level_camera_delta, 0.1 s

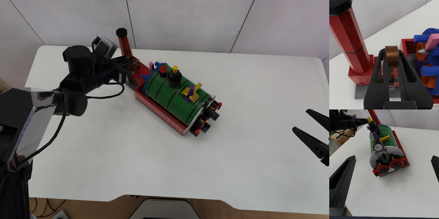R 318 451 159, -67 11 73, 70 41 58, 97. L -114 561 412, 62 33 71, 76 0 -65, 14. Camera 729, 0 92 39, 100 0 0

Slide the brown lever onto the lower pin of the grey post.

R500500500500500500500 L490500487499499501498
